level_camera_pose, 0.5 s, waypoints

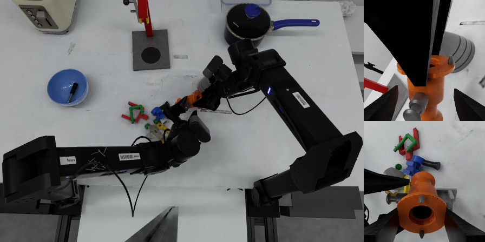R 61 657 283, -70 71 -9, 41 50 76, 50. L 30 665 264, 29 31 90, 54 72 -43, 57. Camera 769, 1 95 31, 100 -1 0
R515664321430571491541550576050 L508666316529531590554572457057

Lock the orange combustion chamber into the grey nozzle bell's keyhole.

R515664321430571491541550576008 L509668321528531591555572458056
